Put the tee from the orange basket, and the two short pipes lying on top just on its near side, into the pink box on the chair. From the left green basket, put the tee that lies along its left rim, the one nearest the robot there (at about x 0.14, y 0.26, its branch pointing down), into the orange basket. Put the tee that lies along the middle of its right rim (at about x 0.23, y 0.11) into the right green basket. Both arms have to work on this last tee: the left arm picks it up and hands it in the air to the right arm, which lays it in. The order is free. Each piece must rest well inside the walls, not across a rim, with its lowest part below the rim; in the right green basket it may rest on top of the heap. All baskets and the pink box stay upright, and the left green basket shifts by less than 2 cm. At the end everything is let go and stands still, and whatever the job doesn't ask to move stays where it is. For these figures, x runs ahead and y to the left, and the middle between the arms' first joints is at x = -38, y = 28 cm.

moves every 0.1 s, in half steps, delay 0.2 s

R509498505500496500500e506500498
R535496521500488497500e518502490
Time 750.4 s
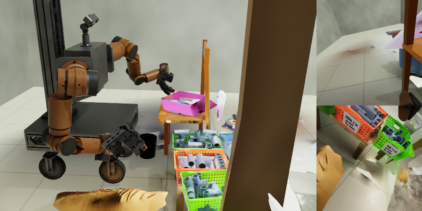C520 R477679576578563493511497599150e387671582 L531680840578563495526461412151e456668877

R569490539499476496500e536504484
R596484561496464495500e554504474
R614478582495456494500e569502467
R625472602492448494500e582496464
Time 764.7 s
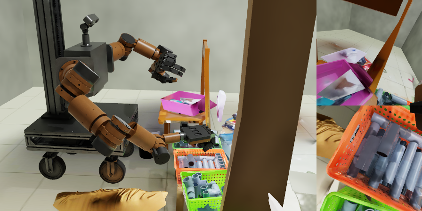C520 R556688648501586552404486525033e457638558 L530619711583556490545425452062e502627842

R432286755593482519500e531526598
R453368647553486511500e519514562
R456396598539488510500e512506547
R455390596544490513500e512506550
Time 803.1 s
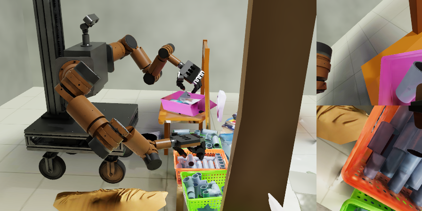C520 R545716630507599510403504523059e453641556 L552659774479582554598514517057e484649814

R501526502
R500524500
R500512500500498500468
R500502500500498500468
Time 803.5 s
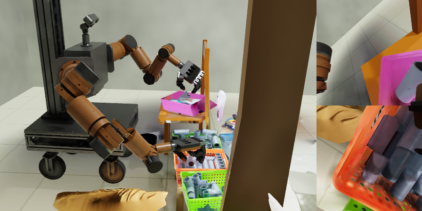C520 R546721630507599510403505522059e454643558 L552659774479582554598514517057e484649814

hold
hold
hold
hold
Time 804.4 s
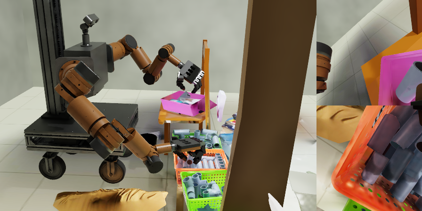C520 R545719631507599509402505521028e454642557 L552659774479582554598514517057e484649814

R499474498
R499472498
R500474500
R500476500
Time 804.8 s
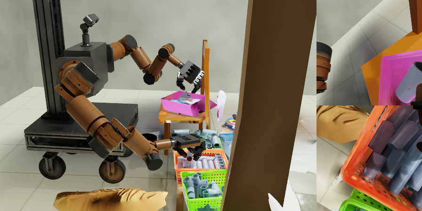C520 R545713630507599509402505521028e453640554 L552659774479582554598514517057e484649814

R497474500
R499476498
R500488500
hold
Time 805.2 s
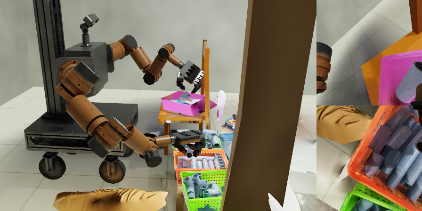C520 R545708630507599509402505521028e453638552 L552659774479582554598514517057e484649814

hold
hold
L503496495500502497500e501500502
L509488480499510493500e505496503
L513474459498520488500e509494508
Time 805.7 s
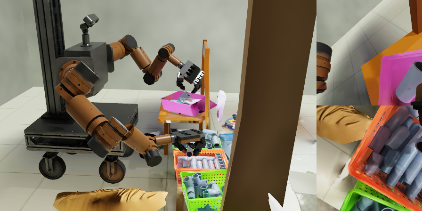C520 R545708630507599510402505522028e453637551 L553659774480582554598513516057e485649815

L516462440496526483500e515490511
L513452425492534478500e520488518
L505444411491540476500e522484521
L493440400491542476500e525480521
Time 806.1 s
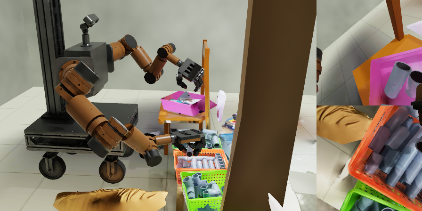C520 R545708630507599510402505522028e453637551 L556651761503585553600500495057e487647817

L479436396488544476500e526478522
L463436395487546477500e526476528
L449438400486546480500e527474530
L438440409482546484500e525474531
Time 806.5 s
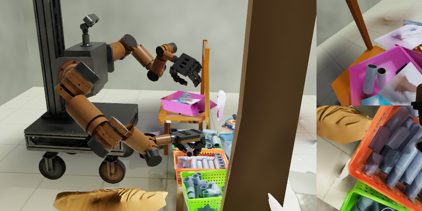C520 R545708630507599510402505522028e453637551 L551636737535586537590480462057e493642823

L433446421480542488500e525474534
L430452436482536494500e524470532
L431454448482534497500e521470529
L439456460482528500500e520472530
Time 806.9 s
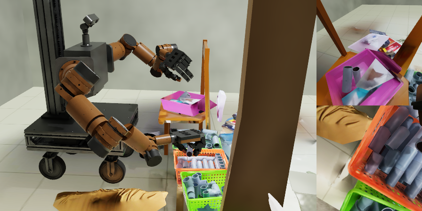C520 R545708630507599510402505522028e453637551 L535624718551585510571465439057e498637830

L447462473484522503500e517472527
L458466483485518504500e513476525
L467472488487514506500e511480522
L476476493489510506500e510482518
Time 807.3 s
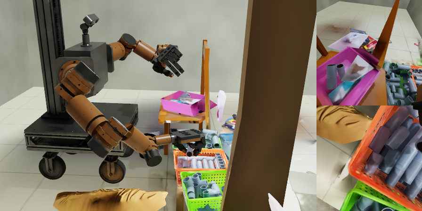C520 R545708630507599510402505522028e453637551 L523614711550586488559457432057e502631836

L486484499492506506500e506486513
L494490499e504492507
Le501496502
hold
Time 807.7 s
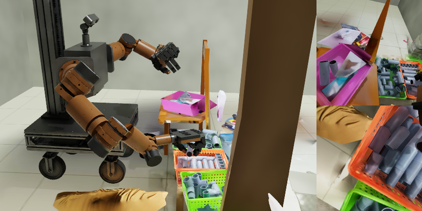C520 R545708630507599510402505522028e453637551 L519610710546587480557455432057e503628839

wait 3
R497474547515500503500e506504511
R484402660559496511500e519518539
R462310766600490521500e530532571
R471372666561492515500e519520549
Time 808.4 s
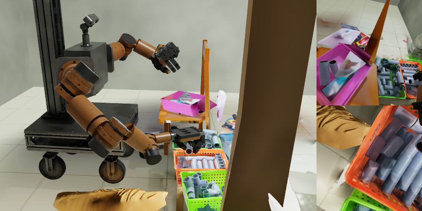C520 R543698647502595531402495521028e454639555 L519610710546587480557455432057e503628839

R453336660569486518500e520518556
R417228718612478535500e527526589
R444332621563486520500e516514557
R453368575547488516500e511510545
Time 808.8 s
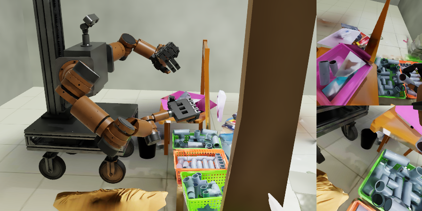C520 R531652692480550584405468496028e459644568 L519610710546587480557455432057e503628839

R451360569552486519500e510510546
R477438529522492508500e504504520
R497492505
hold
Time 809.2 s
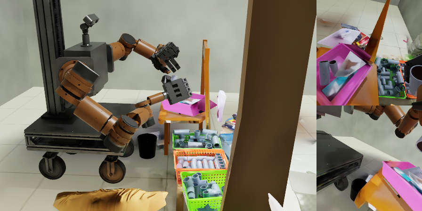C520 R523630704469523592410462479028e461646578 L519610710546587480557455432057e503628839

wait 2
L504512499
L510522497497500500500
L512526498
L512528498
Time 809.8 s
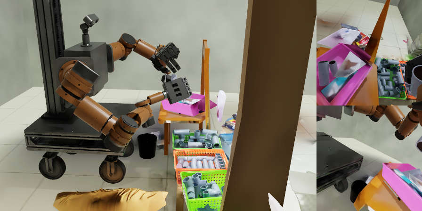C520 R523630704469523592410462479028e461646578 L521612710546586480557453432057e503629839

L506516498
L505516496498500501500
L510520497
L507522496e494510505
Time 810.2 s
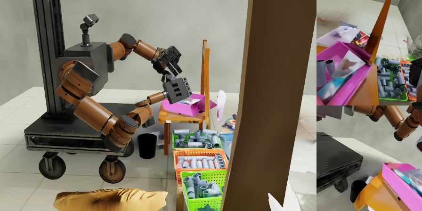C520 R523630704469523592410462479028e461646578 L523616710547586479557453433057e501632840

L507520496
L507518496497500500500
L503510497
L497504500e503496503
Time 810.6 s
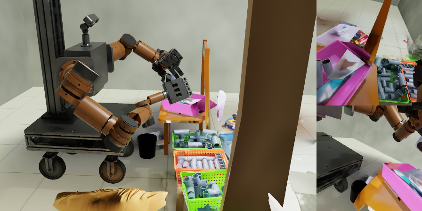C520 R523630704469523592410462479028e461646578 L525621709547585478557452433057e500634840

L500500500500500500470e505492503
L500500500502500499470
hold
hold
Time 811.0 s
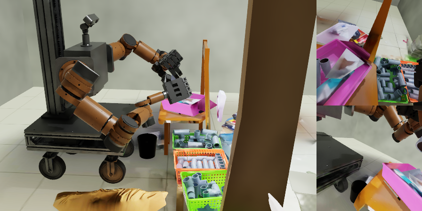C520 R523630704469523592410462479028e461646578 L525621709546586478557452433026e499635840

hold
hold
hold
R500500500500500500532
R500500500500500500532
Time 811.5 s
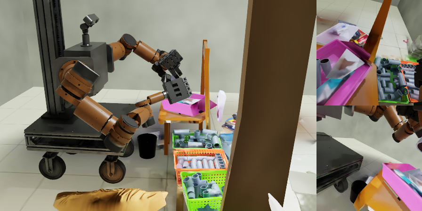C520 R523630704469523592410462479028e461646578 L525621709547586478557452433028e500635840

R500500500500500500508
hold
hold
hold
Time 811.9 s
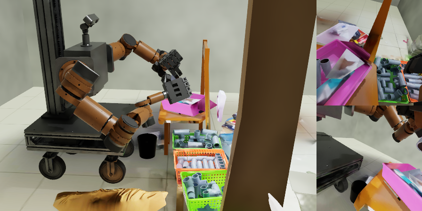C520 R523630704469523592410462479059e461646578 L525621709547586478557452433028e500635840

R502498493 L501498502
R504496486 L503496503
R504496486 L503496503
R503496487 L500494503
R503498487 L500494503
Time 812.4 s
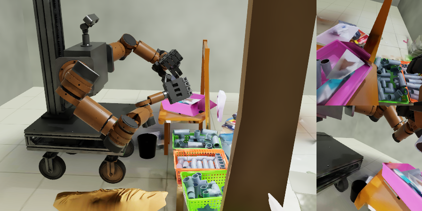C520 R523630702469523592410463479059e461645576 L525621709547586478557452433028e500634841

R504498489 L503496503
R502498493
R502498493 L501498502
R502498493 L501496502
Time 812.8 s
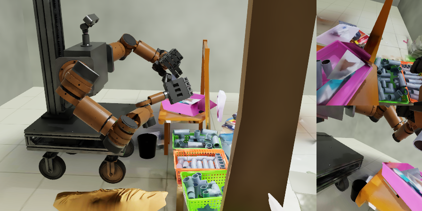C520 R524629700469523592410463479059e461645574 L525620710547586478557452433028e500634841

R502498493
R502498493
R501500494 L501498502
R501500494 L501496502
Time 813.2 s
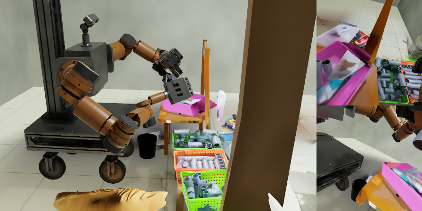C520 R524629698469523592410463479059e461645573 L525619710547586478557452433028e501633841

R502498496
R502498496
R502498496 L500498503
R502498496 Le505488506
